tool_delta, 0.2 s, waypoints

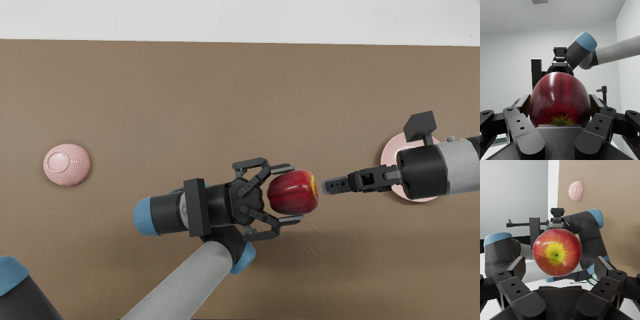R 149 493 41, -92 37 -14, 37 93 5, 85. L 93 511 33, 92 -38 14, 15 0 -99, 71. Camera 869, 1 99 17, 100 -1 0

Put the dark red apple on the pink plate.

R501491505500500500501 L507501508500500500460
